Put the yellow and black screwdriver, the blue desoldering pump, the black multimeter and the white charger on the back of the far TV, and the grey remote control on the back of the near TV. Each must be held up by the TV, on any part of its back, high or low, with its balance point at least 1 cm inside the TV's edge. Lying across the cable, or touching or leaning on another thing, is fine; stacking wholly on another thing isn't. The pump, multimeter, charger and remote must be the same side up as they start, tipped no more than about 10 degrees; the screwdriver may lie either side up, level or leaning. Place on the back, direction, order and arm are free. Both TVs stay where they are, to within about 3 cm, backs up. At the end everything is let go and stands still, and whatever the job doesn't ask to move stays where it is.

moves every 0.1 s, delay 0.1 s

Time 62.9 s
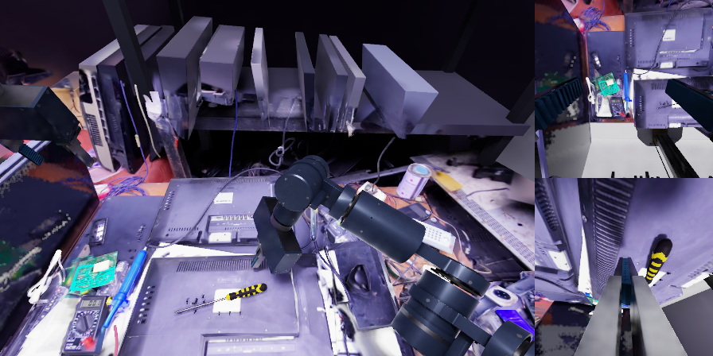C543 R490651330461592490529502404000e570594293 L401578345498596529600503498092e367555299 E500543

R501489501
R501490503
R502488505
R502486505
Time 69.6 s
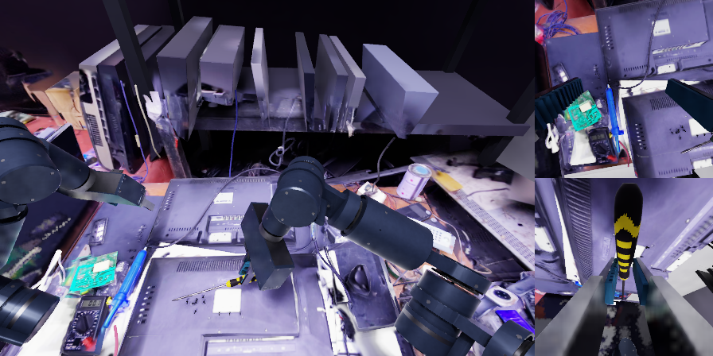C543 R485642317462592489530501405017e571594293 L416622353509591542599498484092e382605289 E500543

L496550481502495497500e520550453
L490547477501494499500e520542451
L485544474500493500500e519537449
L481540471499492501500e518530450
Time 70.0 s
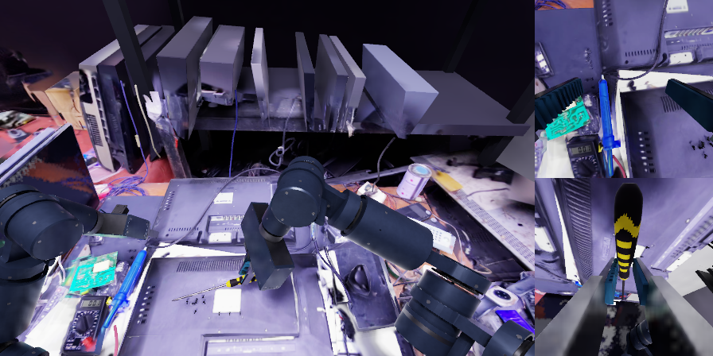C543 R485642317462592489530501405017e571594293 L414642345509589545599495490092e391625270 E500543

L479535470499493502500e516523453
L479530471498493502500e513517458
L481523475498494502500e510511467
L485516481499496502500e508507475
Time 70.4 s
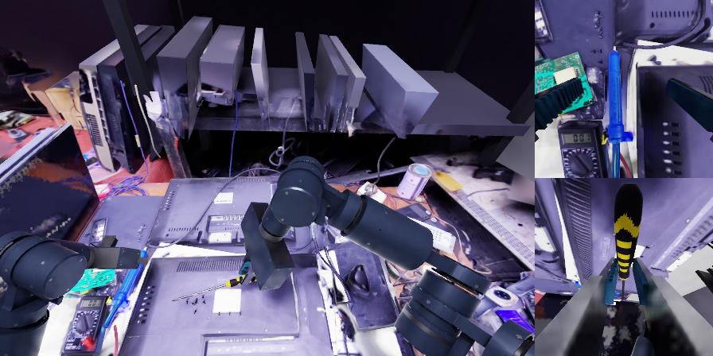C543 R485642317462592489530501405017e571594293 L405656334502590545600498500092e397635252 E500543

L491510488499497501500e505504485
L497504495e502501495
hold
hold
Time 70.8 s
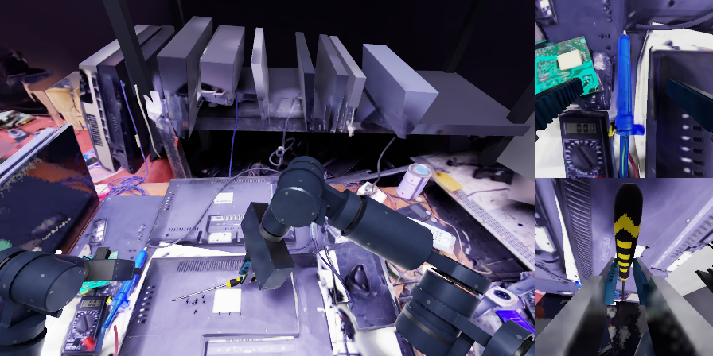C543 R485642317462592489530501405017e571594293 L402659329499590544600499504092e399636246 E500543

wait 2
L500505501500500500491
L501511502500500500491
L500513501500500500483
L500513501500500500483
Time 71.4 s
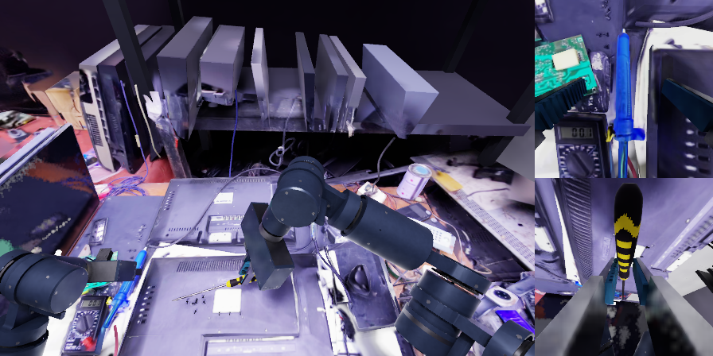C543 R485642317462592489530501405017e571594293 L402662330499590544600499504079e399637244 E500543

L500514502500500500483
L500513502500500500483
L500514502500500500483
L500514502500500500487
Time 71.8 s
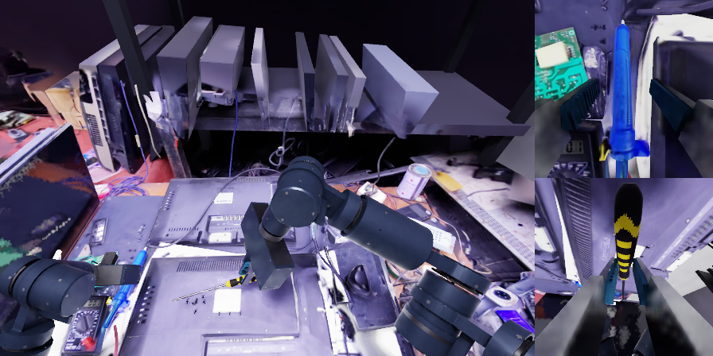C543 R485642317462592489530501405017e571594293 L403668331499590544600499504052e399637241 E500543

L500508501500500500494
L500505500
L499506501
L499504501500500500491
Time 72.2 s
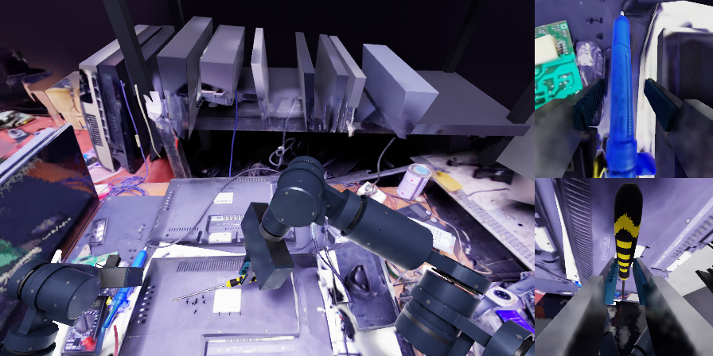C543 R485642317462592489530501405017e571594293 L403671331500590544600499504043e398638239 E500543

L500501500500500500491
L500500500500500500483
L500500500500500500483
L500500500500500500483
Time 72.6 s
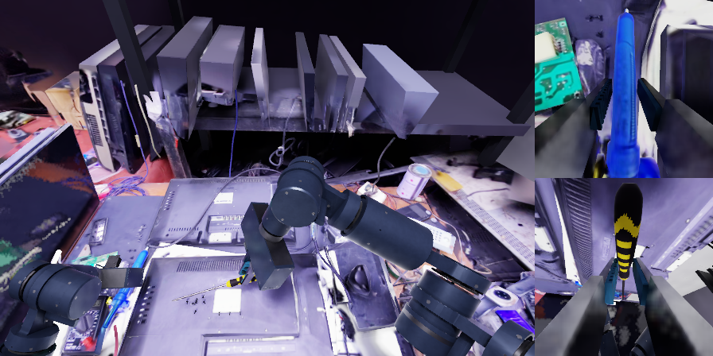C543 R485642317462592489530501405017e571594293 L402672331499590544600499504028e398638238 E500543

L500500500500500500491
L500500500500500500491
L500494500500500500491
L500488500
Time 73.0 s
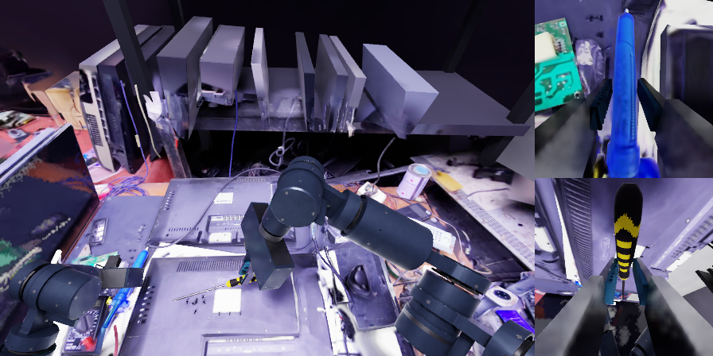C543 R485642317462592489530501405017e571594293 L402672331499590544600499504028e398638239 E500543

L500485500
L500485500
L500486501
L500490501
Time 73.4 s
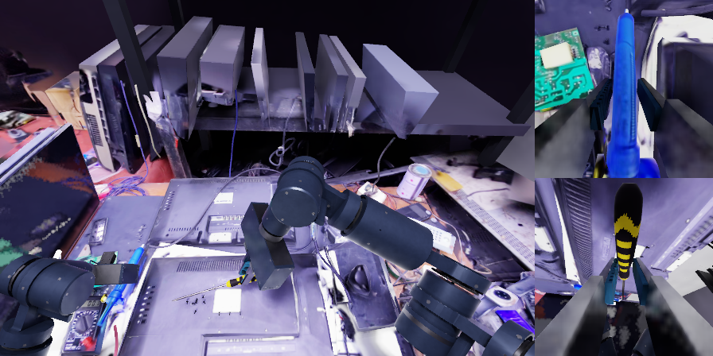C543 R485642317462592489530501405017e571594293 L401666331499590544600499505028e398637242 E500543

L500489500
L500487500
L501485501
L501485500
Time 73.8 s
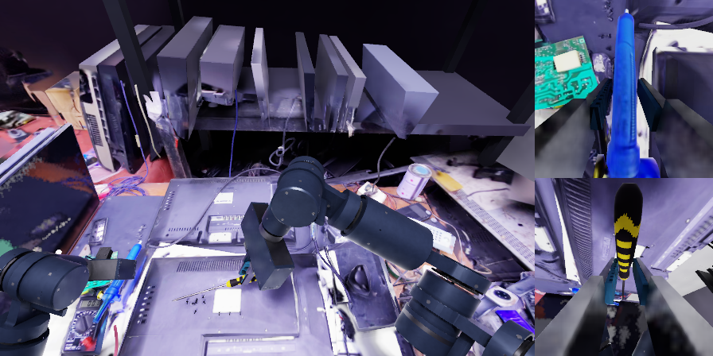C543 R485642317462592489530501405017e571594293 L401661331499590544600499505028e399636245 E500543

L500485500
L500489501
L502490503
L503488504
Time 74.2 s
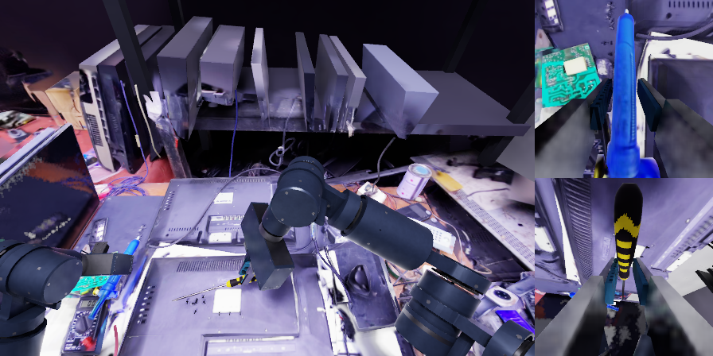C543 R485642317462592489530501405017e571594293 L401656331499590544600499505028e399635250 E500543

L504486504
L504487504
L504487505
L504486505
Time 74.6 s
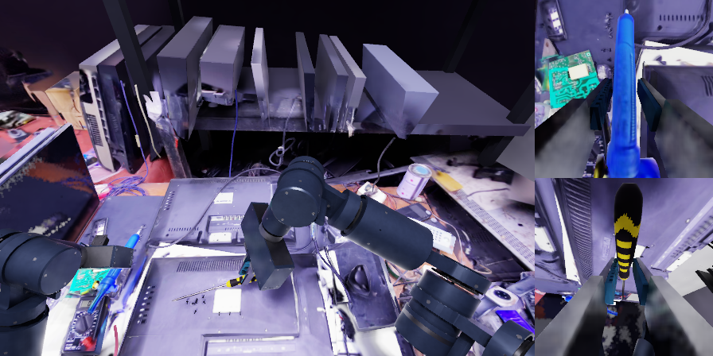C543 R485642317462592489530501405017e571594293 L403651333499590544600500504028e400634255 E500543

L503490503
L501495502
hold
hold
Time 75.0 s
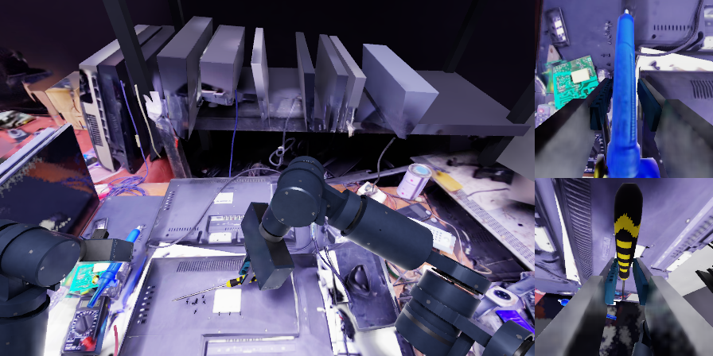C543 R485642317462592489530501405017e571594293 L404647334499590544600500504028e401632259 E500543

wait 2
L501500502e501499502
L501500507e503498505
L502500515500499500490e505496509
L503500523e508494514
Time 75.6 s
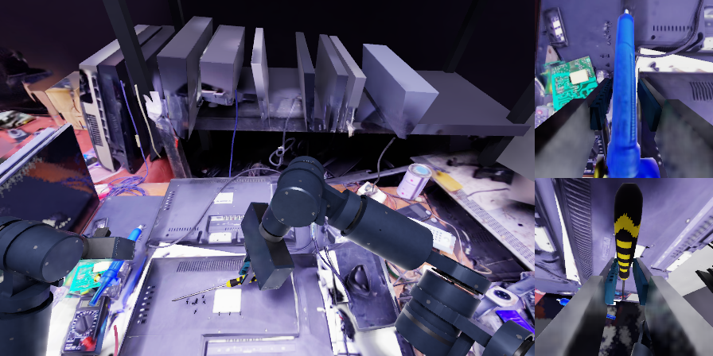C543 R485642317462592489530501405017e571594293 L405648336499590544600499504028e402631261 E500543

L505499529501499499490e510492517
L507498535e512489520
L509498538e513487523
L512498541e515484524
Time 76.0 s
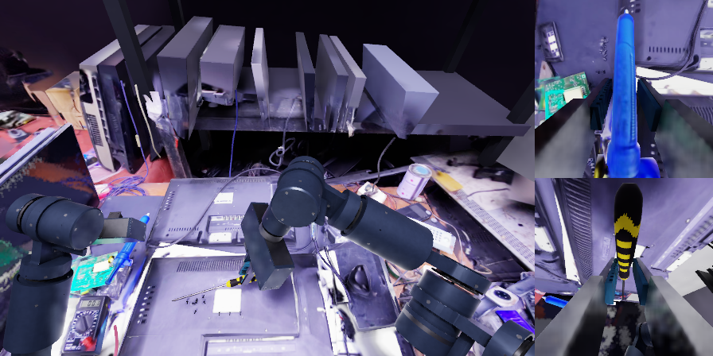C543 R485642317462592489530501405017e571594293 L407648349499590544600498506028e407628268 E500543

L515498543500501499490e516482525
L518498544500502498490e517479525
L522498542500503499490e518478524
L528497541501504499490e519476523
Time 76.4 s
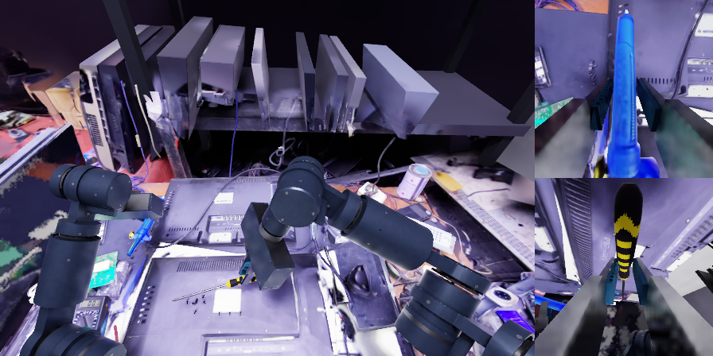C543 R485642317462592489530501405017e571594293 L414648367501590544600497504028e413620279 E500543

L532497539501506499490e519474522
L535496535500507500490e519473521
L539496531500508500490e518471519
L541495527500509500490e518472517
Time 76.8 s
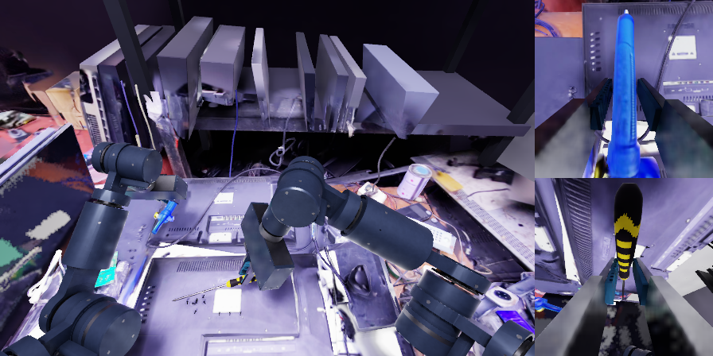C543 R485642317462592489530501405017e571594293 L427648383506590543600496495028e421609288 E500543

L542495522500509500490e517473514
L542495518501509501490e516475511
L539496514501510501490e514477509
L536496510501509501490e512479508
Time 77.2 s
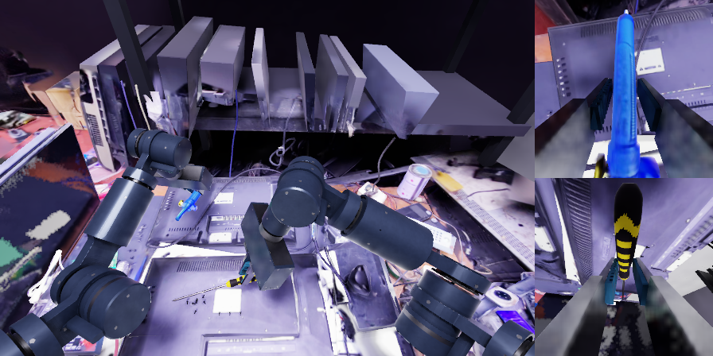C543 R485642317462592489530501405017e571594293 L444647391511590542598497482028e428599293 E500543

L532496507501508501490e511481506
L527497504500507501490e509484504
L519498502500505501490e506488503
L510498501e503495501
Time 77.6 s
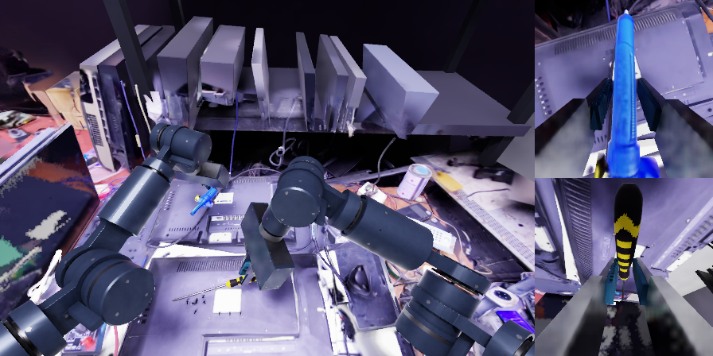C543 R485642317462592489530501405017e571594293 L457646394514590541596498471028e432592296 E500543

L504499500e501498500
hold
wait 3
L500506500
L500512501
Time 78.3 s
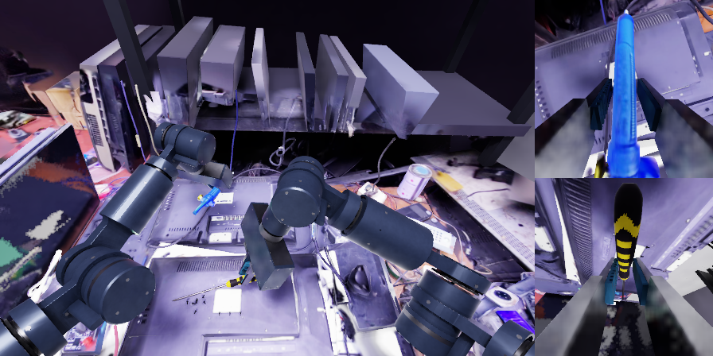C543 R485642317462592489530501405017e571594293 L459646394514590541595499470028e433590296 E500543

L500514501
L501514500
L500514500
L500514500
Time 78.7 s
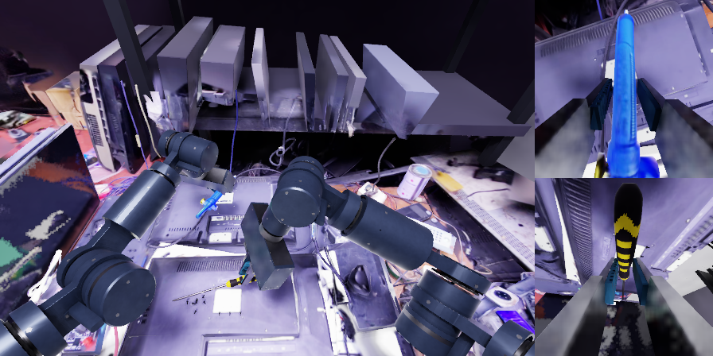C543 R485642317462592489530501405017e571594293 L460651395515590541595499469028e433592295 E500543

L500514500
L500512500
L499509501
L499508500
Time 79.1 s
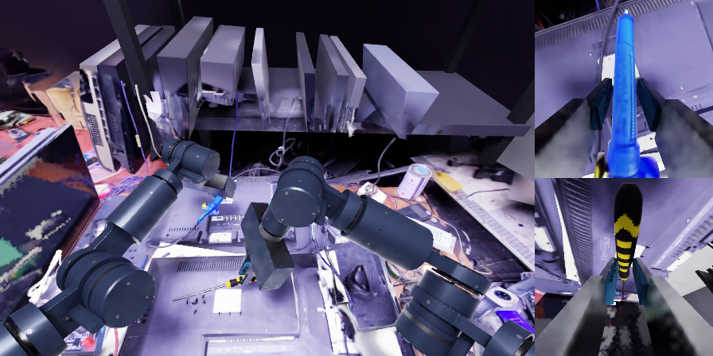C543 R485642317462592489530501405017e571594293 L460656395515590541595499469028e432593295 E500543

L500506500
L500504500
L500501500500500501516
L500500500500500501516
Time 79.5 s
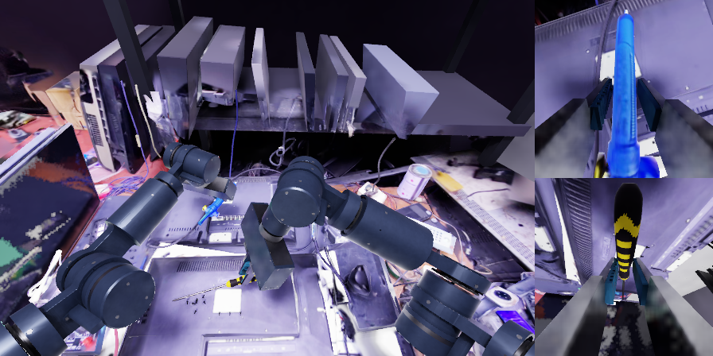C543 R485642317462592489530501405017e571594293 L459659395514590541595499469032e432593295 E500543

L499500500500500500506e495501501
Le495502500
hold
hold
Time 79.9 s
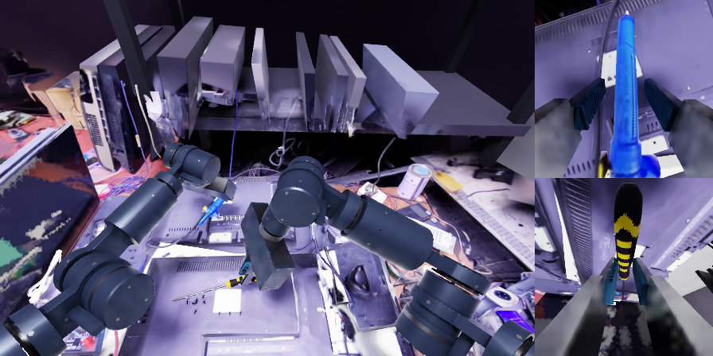C543 R485642317462592489530501405017e571594293 L459659395514590542595500469043e431593295 E500543

L500494500
L501488500
L500486500
L500485500
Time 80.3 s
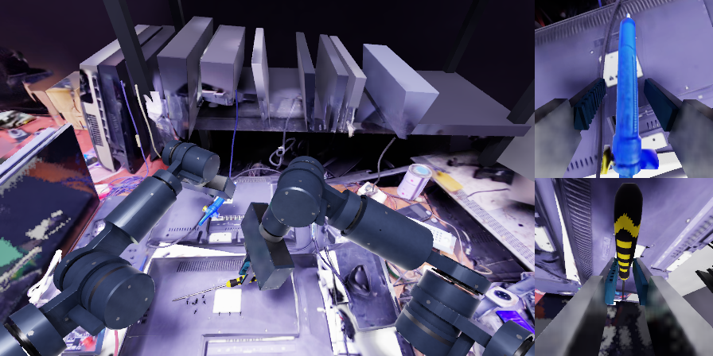C543 R485642317462592489530501405017e571594293 L459656395513590541595500470043e431593295 E500543

L501489500
L501489500
L500487500
L500486500
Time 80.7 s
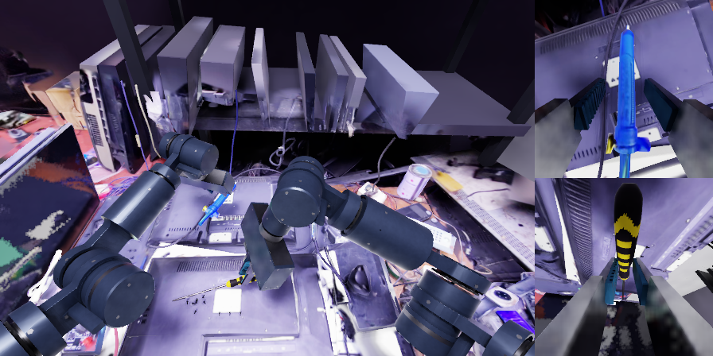C543 R485642317462592489530501405017e571594293 L458651395513590541595500470043e431592296 E500543

L501486500
L501491500
L501491500e493498502
L501488500e493497503
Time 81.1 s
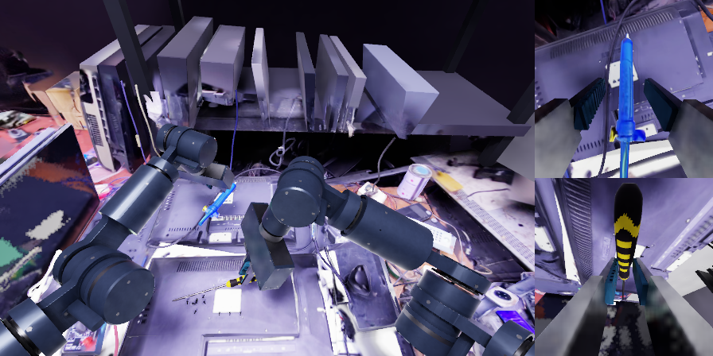C543 R485642317462592489530501405017e571594293 L459646395514590542595500470043e432590296 E500543

L499486500
L500487499
L501491500
L501497500
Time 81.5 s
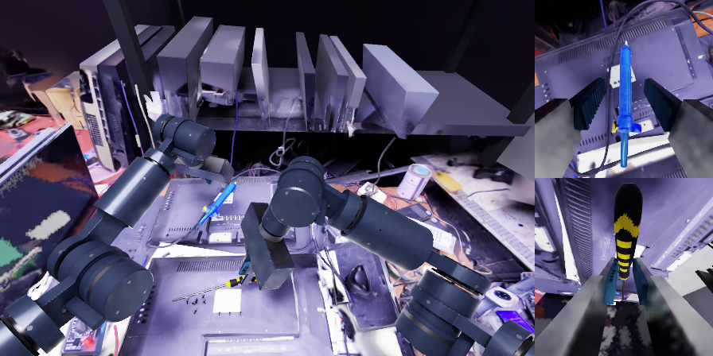C543 R485642317462592489530501405017e571594293 L459641395513590542595500469043e430588298 E500543

hold
hold
hold
R500500501e501500500
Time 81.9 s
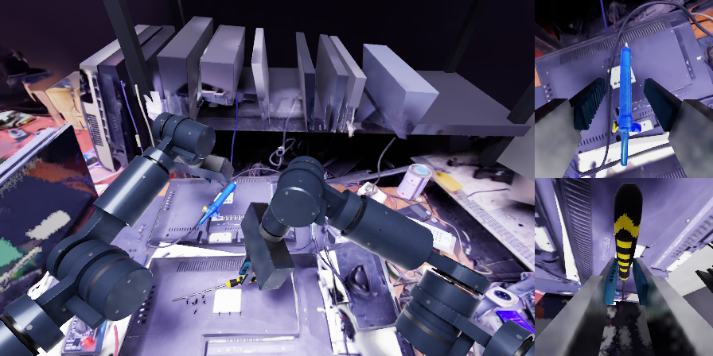C543 R485642317462592489530501405017e571594293 L459640395514590542595500469043e430587298 E500543

R502501502500503499490e501500500
R504502504500506498490e502501500
R506503507500508497490e503501501
R508505509500510497490e503501501
